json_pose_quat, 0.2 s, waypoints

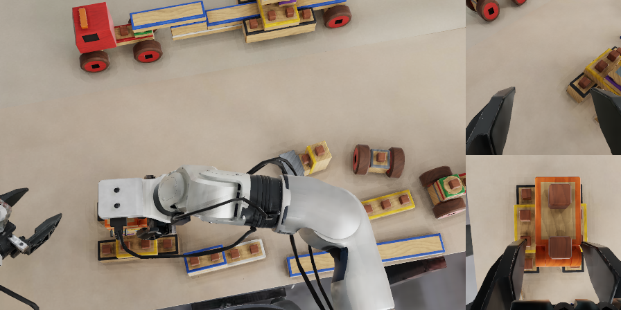R 257 132 114, 1 47 -88, 100 -1 1, 47. L 287 282 120, 65 -56 -51, -65 -76 0, 62. Camera 70 17 929, 31 -3 -95, -10 -100 0
{"right": {"position": [0.257, 0.132, 0.114], "rotation": [0.168, -0.689, -0.683, -0.176], "gripper": 0.047}, "left": {"position": [0.287, 0.282, 0.120], "rotation": [0.172, 0.814, -0.302, 0.465], "gripper": 0.062}}

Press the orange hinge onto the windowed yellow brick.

{"right": {"position": [0.258, 0.131, 0.116], "rotation": [0.169, -0.691, -0.679, -0.180]}}
